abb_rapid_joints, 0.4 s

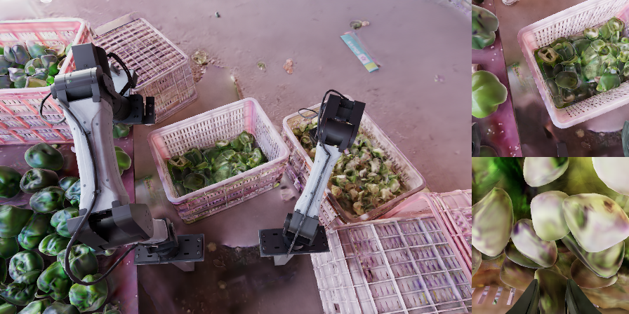R joints -25 142 94 -42 0 40, 394 -380 256, 0 0 -100, -91 -42 0, 20. L joints 12 78 98 -83 6 12, 280 233 665, 47 -1 -88, -3 -100 -1, 98. Camera -180 -18 1202, 51 -1 -86, -6 -100 -2
T_ROB_R: MoveAbsJ [-25.4,141.8,93.7,-42.0,-0.1,39.9], vmax, fine, tool0;
T_ROB_R: g_MoveTo 20.0;
T_ROB_L: MoveAbsJ [12.1,77.5,98.5,-83.3,5.9,12.0], vmax, fine, tool0;
T_ROB_L: g_MoveTo 98.2;

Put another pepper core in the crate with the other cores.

T_ROB_R: MoveAbsJ [-25.4,141.7,93.3,-41.5,-0.2,39.6], vmax, fine, tool0;
T_ROB_R: g_MoveTo 15.8;
